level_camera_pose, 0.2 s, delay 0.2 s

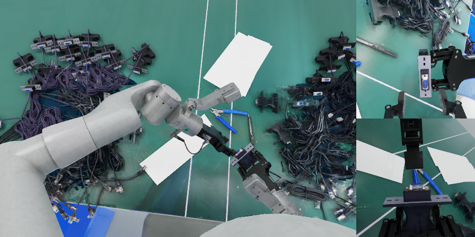R 205 775 202, -38 37 85, 66 -54 53, 40. L 142 727 229, 72 68 -17, 27 -49 -83, 49. Camera 879, 0 92 40, 100 0 0
R551694301462537585566446553040 L536682307572568483527451417049

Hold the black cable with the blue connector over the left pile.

R552681302448546572558457569000 L511668320565574519554473421071
